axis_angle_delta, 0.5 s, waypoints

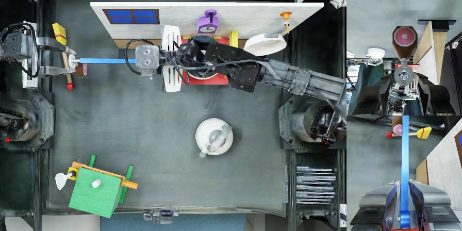R 157 55 199, 12 67 -73, 98 2 19, 13. L 153 251 210, 1 -84 -54, 100 2 -1, 38. Camera 1 2 868, 2 -2 -100, 1 -100 2

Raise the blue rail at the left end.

right rotation: -0.95 0.22 0.24 0.1; gripper: 0.0
left position: 0.1 -2.1 0.2; rotation: -0.76 -0.63 -0.19 0.3; gripper: 2.2
